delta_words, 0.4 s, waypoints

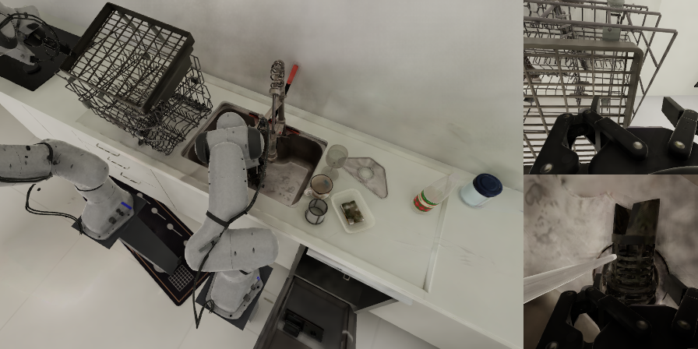R -46 1354 804, 31 94 -13, -94 29 -18, 89. L -765 732 982, 22 87 44, -88 -2 47, 89. Camera 1370, 0 86 51, 100 0 0

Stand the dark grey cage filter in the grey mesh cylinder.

R right 4 down 1 away 2 tipaway 0 L open 1
